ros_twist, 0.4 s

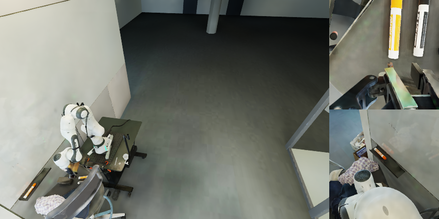R 372 -50 52, -8 7 -99, 94 34 -5, 32. Camera 980 988 1608, -74 -17 -65, -22 97 0

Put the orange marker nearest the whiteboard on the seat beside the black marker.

twist: {linear: {x: 0.001, y: -0.001, z: 0.094}, angular: {x: 0.01, y: 0.00, z: 0.00}}
gripper: {position: 0.032}
